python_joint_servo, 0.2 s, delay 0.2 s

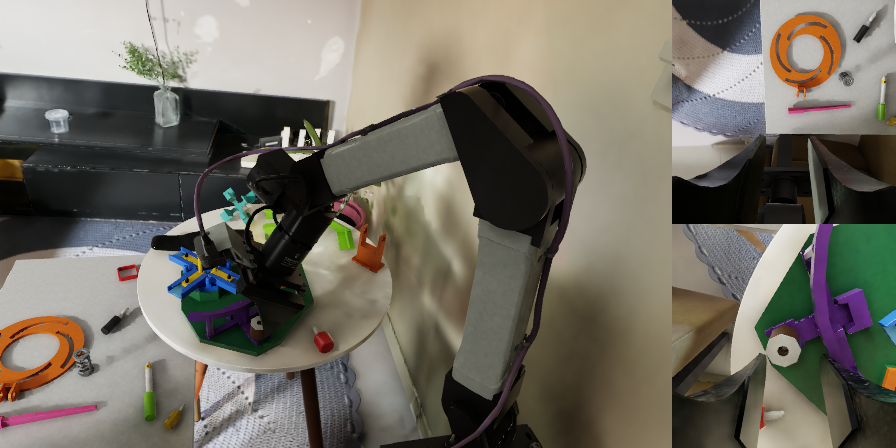R joints 35 97 60 -37 -27 -59, 244 -77 54, -6 51 -86, 99 14 1, 43. L joints -2 78 85 -73 -1 -1, 268 302 239, 42 0 -91, -1 -100 -1, 35. Camera -269 -20 560, 80 -24 -55, -21 -97 11
right.servo_j([0.616, 1.699, 1.056, -0.654, -0.464, -1.033])
right.gripper.move(0.043)
left.servo_j([-0.040, 1.354, 1.485, -1.269, -0.020, -0.022])
left.gripper.move(0.035)

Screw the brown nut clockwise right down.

right.servo_j([0.626, 1.715, 1.042, -0.630, -0.494, -1.053])
right.gripper.move(0.044)
left.gripper.move(0.034)
